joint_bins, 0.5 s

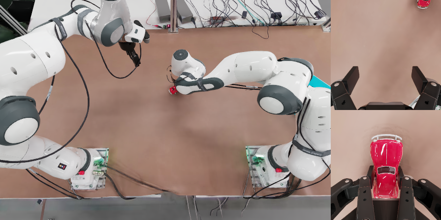R joints 41 41 8 -96 -10 137 116, 456 -16 32, 1 1 -100, -87 -50 -2, 40. L joints -24 3 -7 -111 0 115 28, 490 227 296, 0 0 -100, -85 -52 0, 87. Camera -61 46 1030, 34 2 -94, -2 -100 -3

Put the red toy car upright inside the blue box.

112 100 128 83 130 145 116 2 128 128 128 128 128 128 128 255
